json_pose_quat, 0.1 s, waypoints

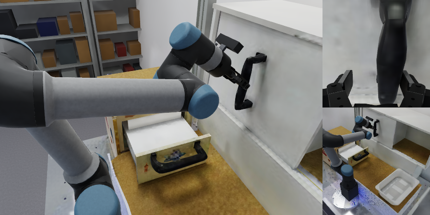R 527 148 431, 79 0 -62, -1 -100 0, 58. Camera 40 -358 768, 30 77 -57, 93 -37 0
{"arm": {"position": [0.527, 0.148, 0.431], "rotation": [0.000, 0.899, -0.004, 0.439], "gripper": 0.058}}

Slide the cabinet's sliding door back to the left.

{"arm": {"position": [0.527, 0.168, 0.430], "rotation": [-0.002, 0.901, -0.002, 0.433]}}
